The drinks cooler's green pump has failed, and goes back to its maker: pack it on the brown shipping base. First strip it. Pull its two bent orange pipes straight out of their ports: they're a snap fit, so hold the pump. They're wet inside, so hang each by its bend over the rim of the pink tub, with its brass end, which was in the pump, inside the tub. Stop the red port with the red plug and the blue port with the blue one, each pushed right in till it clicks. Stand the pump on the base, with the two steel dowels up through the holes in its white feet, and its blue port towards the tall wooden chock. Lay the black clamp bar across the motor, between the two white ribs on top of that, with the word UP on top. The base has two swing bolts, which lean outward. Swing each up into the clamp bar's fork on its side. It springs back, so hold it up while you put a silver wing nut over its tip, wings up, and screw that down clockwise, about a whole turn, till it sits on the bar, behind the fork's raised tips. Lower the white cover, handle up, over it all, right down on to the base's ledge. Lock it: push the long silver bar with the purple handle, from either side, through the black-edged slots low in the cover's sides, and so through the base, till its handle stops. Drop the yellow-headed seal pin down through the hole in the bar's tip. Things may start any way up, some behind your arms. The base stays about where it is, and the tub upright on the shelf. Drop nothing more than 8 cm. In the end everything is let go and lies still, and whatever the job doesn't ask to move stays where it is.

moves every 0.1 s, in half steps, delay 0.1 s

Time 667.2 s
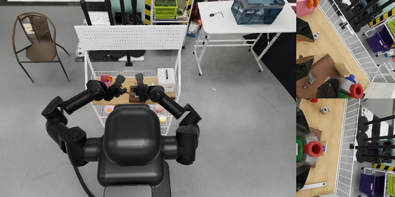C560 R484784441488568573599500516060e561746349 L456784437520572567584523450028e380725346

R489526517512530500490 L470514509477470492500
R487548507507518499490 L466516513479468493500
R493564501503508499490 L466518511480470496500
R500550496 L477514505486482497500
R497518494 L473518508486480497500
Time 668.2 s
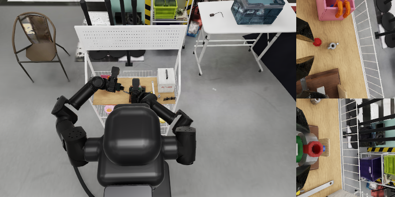C560 R482795444502562578600500498060e552751346 L447792440506587548599503483028e390729352

L482518504494490499500
L486518501494492499500
L483520502493494501500
L483518502493494501500
L485516503496494500500
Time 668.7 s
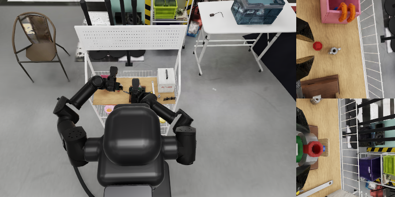C560 R482795444502562578600500498060e552751347 L445796441504589545599500490028e391729353

Re506490510 L486512501496494500500
Re506490510 L489508499
L492506498
L491504500
L491504500
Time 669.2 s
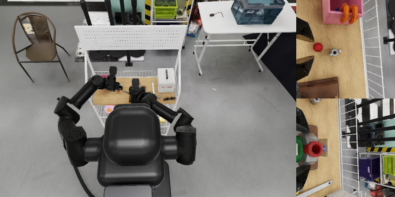C560 R482794444502562579600500498060e553750348 L444797442504590543600499492028e392729353

L491504500
L492502498
L491502500
L494502499
L494502499
L494502499
L494502499
L494502499
L496502500
L496502500
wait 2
R498510508 L498520508500504500500
R496516511 L499536515500508500500
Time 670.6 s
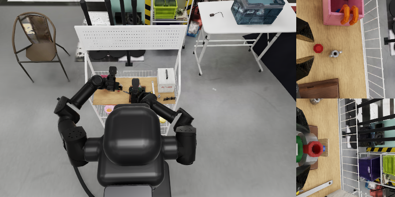C560 R482795444502562578600500498060e553750348 L443798442504590543600500492028e393729353

R496516511 L501536514499506502500
R496512507 L502528513
R498510504 L503522511
R496508500 L501518510
R496508498e506494506 L502514508
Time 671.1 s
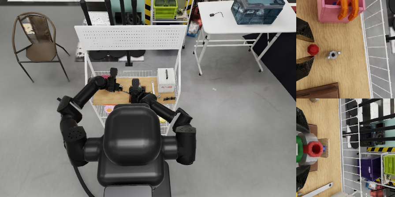C560 R482798446502562578600499498060e551749348 L443806445505591542599500489028e396730355

R498508499e508494507 L502512508
R500510500 L503506504
R500512500
R500514500
R500510500
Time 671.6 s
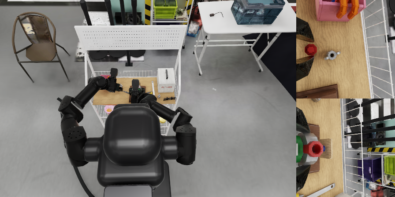C560 R482800446502562578600500498060e552749349 L443808446505591542599500489028e397730356

R500504500
R500504500
R498504499
R498504499
R501504498
R501504498
R499504497
R499504497
R501504498
R500504500
R500504500
R499504497
R499504497499500502514 L500500500500502500473
R501504498499500502512 L500500500500502500473
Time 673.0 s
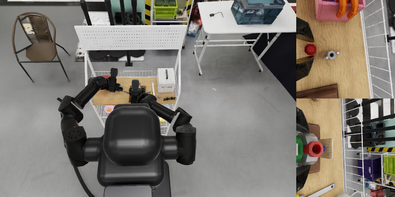C560 R482801446502562579600500498060e551749349 L443808446505590542599500489024e397730356

R501504498499498502510 L500500500500500500481
R499506497500498500505 L498500499500500500489
R500506496 L498500499500500500489
R498508495 L498502499500500500489
R498508495
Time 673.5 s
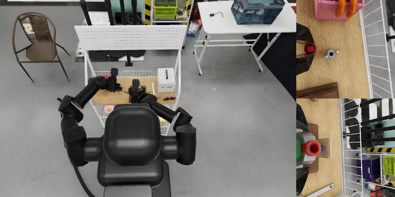C560 R482800447501561579600500498071e552749349 L443808446505590543599500488012e397730356

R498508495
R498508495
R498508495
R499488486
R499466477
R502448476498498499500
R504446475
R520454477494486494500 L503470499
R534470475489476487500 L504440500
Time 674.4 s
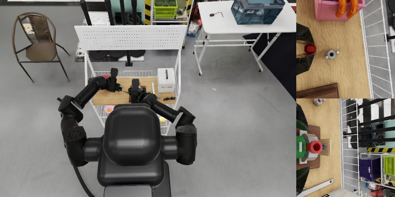C560 R483792440500564577600499501071e556748349 L443807446505591542599500488012e397729356

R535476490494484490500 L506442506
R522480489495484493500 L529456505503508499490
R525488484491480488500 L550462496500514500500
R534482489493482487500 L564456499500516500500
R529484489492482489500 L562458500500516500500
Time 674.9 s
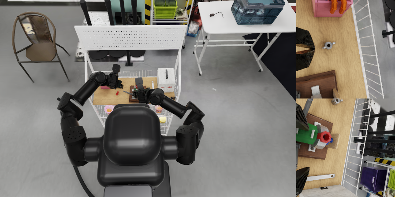C560 R491788435494571571598489519071e567741351 L450796445507590542598500482000e397726358

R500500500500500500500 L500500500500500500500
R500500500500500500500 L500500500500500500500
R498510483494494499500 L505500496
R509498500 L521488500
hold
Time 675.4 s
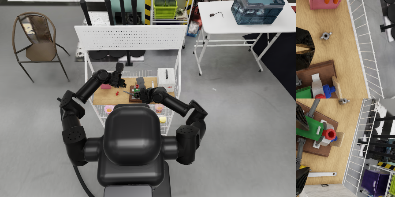C560 R493788434493573568596487524071e570739352 L455793445510590542598500478000e399725359

hold
hold
R515496494495488493460 L476490485509508496528
R531496489489476487460 L453482470519514494528
R530494498492484489460 L461488476514510496523
R529494497493484487474 L483510468515512493509
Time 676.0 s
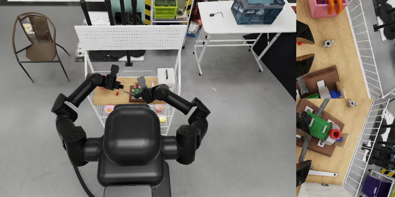C560 R496788432490576564592484534040e573735354 L448791442513587547596500473022e389726353

R532500488488474484486 L470526463523516492500
R529496497492484489494 L474530465511510497500
R525498500492486489500 L489526469510512494500
R528506490487478486500 L479534468519516490500
R528500499492484489500 L472542464511510497500
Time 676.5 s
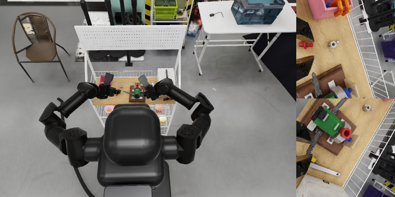C560 R501788430487583554582479552021e576727357 L442795436525577559593499462027e375728339

R529502502493484487500 L484540462512510495500
R530508496488478484500 L477536467521514491500
R525502500492484489500 L473544462511510497500
R525504500492482489500 L495520479
R532510495488474484500 L505498498
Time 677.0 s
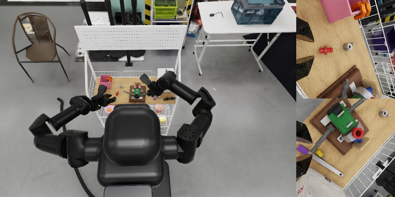C560 R507789429487589545570476567021e576719361 L435805428533569565589500454027e366728324

R538508501487474482500e501434523
R539508499485472481500e500426525
R545508502486472479500
R541508500486472479500
R538510498485472481500
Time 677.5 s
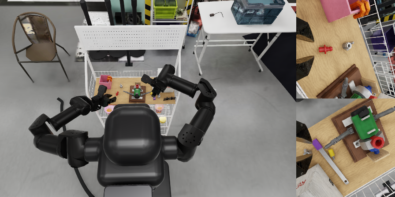C560 R516791428492595530546477586021e576706366 L436805428533568565589500454027e366728324

R538510498487472482500
R542510498487472482500
R539512496485470481500
R540512497485472481500
R542512498487472482500
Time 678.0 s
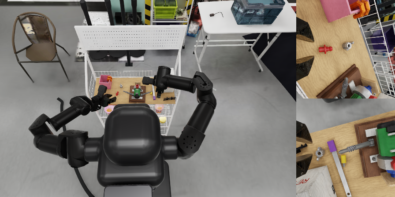C560 R524794427501599515518485597021e573694369 L436805428533568565589500454027e366728324

R529506502493484487500
R525506500494486490500
R522506498492482489500
R528508499491484488500
R515504501495492493500
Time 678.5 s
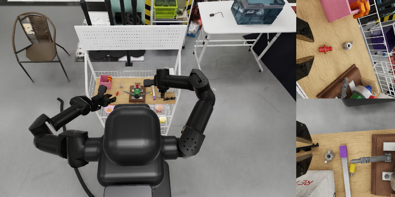C560 R530796426509599508499492600021e570689370 L436805428533568565589500454027e366728324

R515502501497494494500
R514502499495488493500
R516504500495488493500
R518506501495488493500
R516504500495490493500
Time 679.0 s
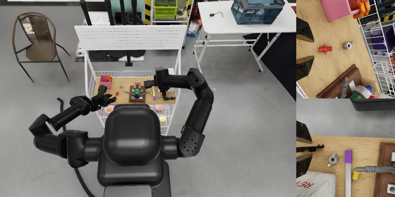C560 R534797426515599504489497599021e568687371 L436805428533568565589500454027e366728324

R511502501497496496500
R504500502
hold
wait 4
R507520499 L508512514495494502500
R509534500 L516520525492488502500
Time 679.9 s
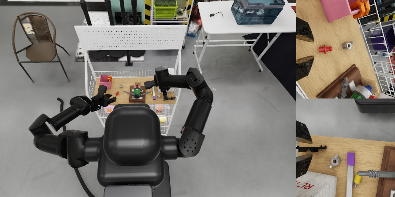C560 R535797426517599504485499599021e567687371 L436805429533569565589500455027e367729325

R509534496 L515514527495490502500
R505528496498502499500 L506514522497492501500
R501524498 L505514521499494502500
R501522498 L507514515497496501500
R503518499 L504512514
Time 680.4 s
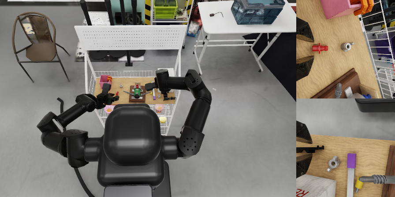C560 R537804426517598503486499599021e566691371 L440809434528572564592499461027e373734330

R503516499 L500510512
R501516498 L501510510
R501518498 L503510511
R501518498 L504510509
R501512498 L501506507
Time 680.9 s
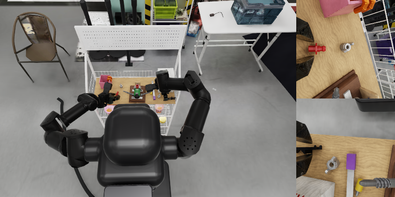C560 R537808426517598503486499599021e566693371 L441812436527572564592499462027e376735332

R499506497 L500502504
R498502499
hold
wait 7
R500502500500500500479 L500500500500498500473
R501504498500500500479 L500502500500498500473
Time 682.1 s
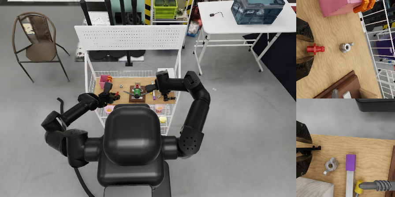C560 R537809426517598503486500599017e565694371 L441813437527572564592499462023e376736333

R501502498500500500487 L501502498500500500481
L501502498500500500490
R500492500 L499480497500500500490
R500486500 L499464497500500500490
R500482500 L498456504
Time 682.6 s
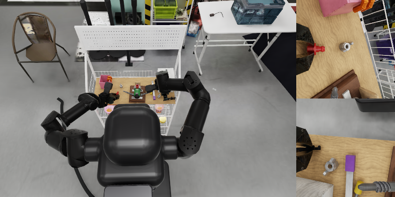C560 R537808426517598503486500599005e565694371 L441811437527572564593499462011e376735333

R502484501 L498466504
R500482500 L499484502
R500478500 L497494501
R499480502
R499482502
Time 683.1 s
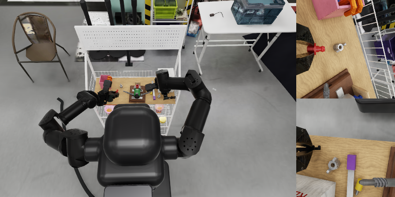C560 R537804426517598503486500599005e566691371 L441805437527572564592500462011e374733333

R497482501
R497482501
R499482502
R499488502
R499494502
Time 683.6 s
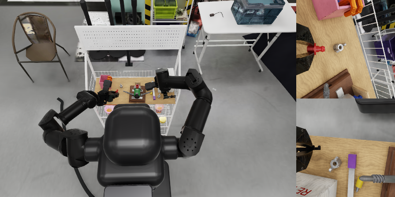C560 R537801426517598503486500599005e567689371 L441805437527572564593500462011e374733333

hold
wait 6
R487490500500512512496 L506488501490490490490
R474482502504522523496 L514476503480482478490
R468480505506526526496 L517464511482480474490
R463482500503526527496 L513466509481478476490
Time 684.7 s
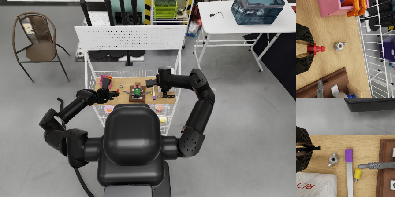C560 R533798426507600503497497600005e571689369 L443802437529575559595486471011e376733335

R465482501503526527496 L516468509479480475490
R467482502505526528496 L517468511479480475490
R466482500505526528496 L512472511481478476490
R465482501503526527496 L517474507481478476490
R465482501503526527496 L517478507479478475490
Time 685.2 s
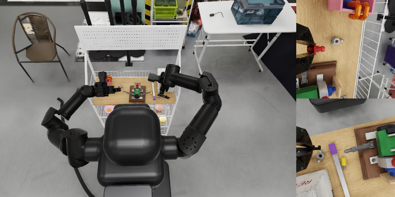C560 R525792427484598508523496597005e580692365 L447795438536578551592461494011e379734338

R467482502503526527496 L519482506479480475490
R468482501503526527496 L519486508479478475490
R467480502504526525496 L519486506479478475490
R467482502504526525496 L520490504479480475490
R467482502505526528496e530540471 L520492504479480475490
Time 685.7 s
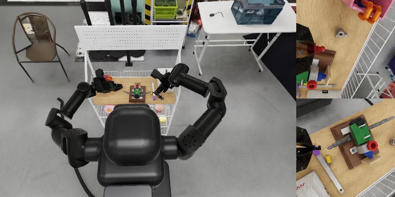C560 R516787428464591519547501588005e588698359 L452790439546578543579442520011e382736340

R468482501505526528496e532542467 L522494505479478475490
R466482500503526529496 L522494505478478474490e524526497
R466480500503526527496 L523494504478478474490
R470482502504526525496 L520494504478478474490
R467484498503526527496 L521494503479480475490
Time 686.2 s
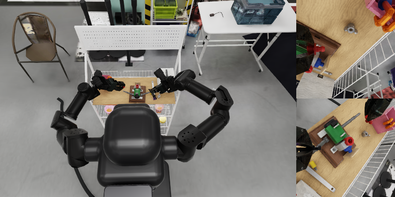C560 R508781429449579534566511574005e595706352 L458787440556574538558433546011e388741340

R469484499503526527496 L523492504479478475490
R469484499503526527496 L523494504478478474490
R467484498503526527496 L526492503478480474490
R468486496503526527496 L523492504479480475490
R468486496503526527496 L523492504479478475490
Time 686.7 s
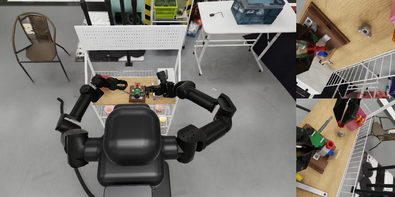C560 R500775430441563551578526557005e599712345 L464784441565567535531434568011e392746338

R481494494500514516496 L524492502478478474490
R493502492 L525492500478480474490
R502500501 L524492502479480475490
L524490502479480475490e541532484
L526490503479480475490e548532483
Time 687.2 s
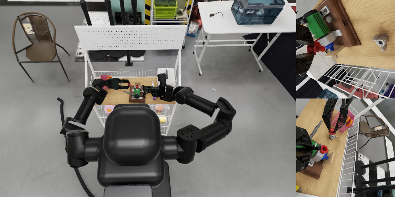C560 R497774429440557556580533551005e600715342 L470782441573558536502445584011e398751336

L523490504479478472490
L521490503479478472490
L523490504479478475490
L525490504479480475490
L525488504480480473490
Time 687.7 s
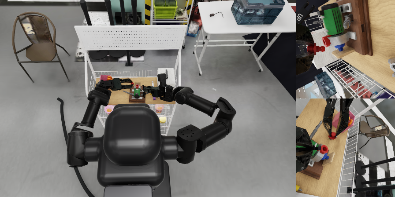C560 R496774429440557556580533551005e600715342 L475779442578548541474465590011e408757332

L523490504478478474490e550520484
L524490502478478474490e552518485
L523490504479480475490
L519496503481480476490
L512496502488488484490
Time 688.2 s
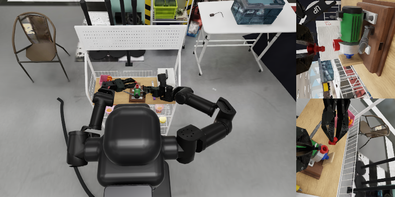C560 R497774429440557556580533550005e600715342 L481776444579538548452491587011e419761329

L505506498494496494490
L502512501
L504516500499498497490
L503518499
L503518499496498498490
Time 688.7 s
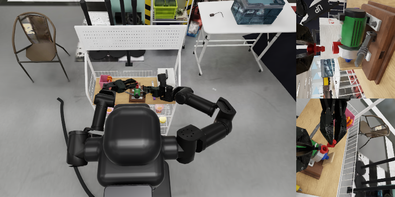C560 R497774429440557556580533550005e600715342 L482778444580535549448497586011e422762327

L502510501
L503504499
hold
hold
L504510502
L507520504
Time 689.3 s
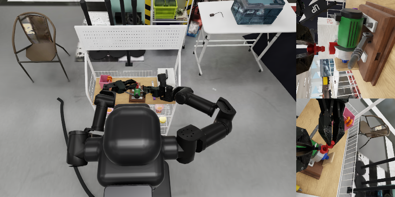C560 R496774429440557556580533550005e600715342 L482780444579535549448498585011e422762327

L506524501
L505520498
L503518499
L503518499
L500516500
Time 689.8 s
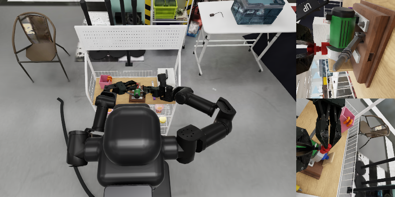C560 R496774429440557556580533550005e600715342 L483784444580535549448499585011e423762327

L500516500
L501520498
L501522498
L499518497
L500514496
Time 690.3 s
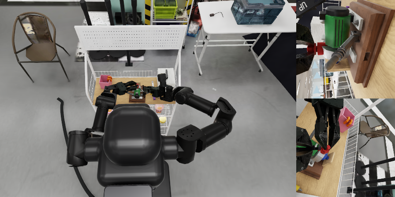C560 R496774429440557556580533550005e600715342 L483786444580535550448498585011e423762327

L501508498
L501508498
L501508498
L501508498
L501508498
L501508498
L501506498
L501506498
L501506498
L501506498
L501506498
L501506498501500503526
L501506498501500503526
L499506497499500502521
L499504497498500499509
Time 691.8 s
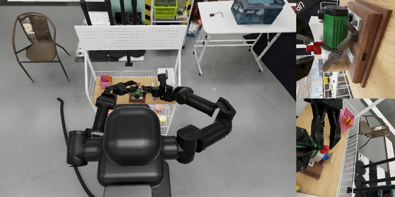C560 R496774429440557556580533550005e600715342 L483787444579536550447498585031e423763327

L499496502
L499494502
L502492501
L502492501
L502492501
L501494503
L477484488502502501500
L452474471503504504500
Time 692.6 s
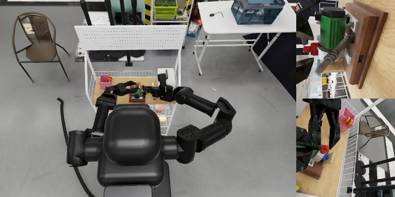C560 R496774429440557556580533550005e600715342 L483788443579536549448498585036e422763326

L458478481
L477488492507510513500
L482496495510520524500
R496498495500510512496 L478496502513522530500
R491494491500518525496 L485498503513522530500
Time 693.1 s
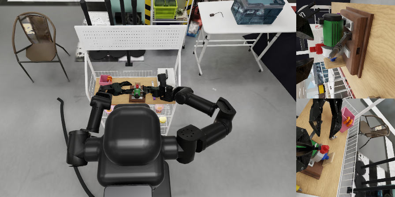C560 R496773430440556557580535549005e600716341 L475786439579544544457488590036e414762326

R491500479498520529496 L489500503511522529500
R490498481498522529496 L488500505511522529500
R490500481497522530496 L488500505513522530500
R491500484497520530496 L488500505513522530500
R490502485498520529496 L491500504511524529500
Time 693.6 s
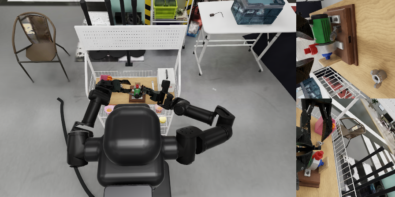C560 R494771427440540569576556534005e601723335 L471787440572561534481470593036e407756334

R488502489500520530496 L490500506511524529500
R490508490497522530496 L489502508512522532500
R491512491497522530496 L491502509512522532500
R493514496497520530496 L492500507511522529500
R494516499498520529496 L489500508511522529500
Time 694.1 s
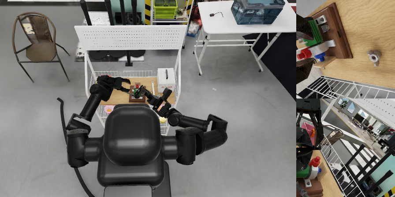C560 R492771426446524581562576520005e596735330 L469788441559576527510459591036e403749342

R498516504498522529496e458562473 L489502508511524531500e483462532
R495516504497522530496e453564470 L491500509511524531500e484462533
R501516507497524530496 L489500508513522530500
R499516506498522529496 L492502507513522530500
R496518507498522529496 L490502506511522531500
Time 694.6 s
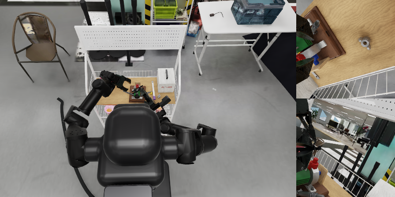C560 R491774427458511590542590508005e584749324 L467790442542587525540457581036e401741349

R498516508498522529496 L491500509511522531500
R498516508498522529496 L493500508511522529500e496466525
R501516507498522529496 L494500506511524529500e496466525
R498516508499522531496 L486500508512524532500
R500516509499522531496 L486502508511522531500
